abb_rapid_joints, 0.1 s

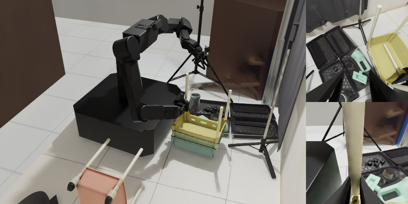R joints -24 20 71 -78 -19 30 -14, 382 99 260, -1 99 -16, 100 1 0, 13. L joints 27 -70 -55 138 61 43 -37, 462 248 466, 70 -25 -67, -34 -94 0, 43. Torso joints 312. Base. Camera 891 -1524 1403, -35 75 -56, 91 42 0
T_ROB_R: MoveAbsJ [-24.4,20.5,71.2,-77.6,-19.0,30.5,-14.5], vmax, fine, tool0;
T_ROB_R: g_MoveTo 13.4;
T_ROB_L: MoveAbsJ [27.0,-69.6,-55.3,137.8,61.0,42.9,-37.4], vmax, fine, tool0;
T_ROB_L: g_MoveTo 43.5;
Set_torso [312.3];
Set_base [0.0,0.0,0.0];

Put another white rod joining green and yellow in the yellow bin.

T_ROB_R: MoveAbsJ [-24.4,20.6,71.0,-77.9,-19.1,30.5,-14.5], vmax, fine, tool0;
T_ROB_R: g_MoveTo 0.0;
T_ROB_L: g_MoveTo 43.9;
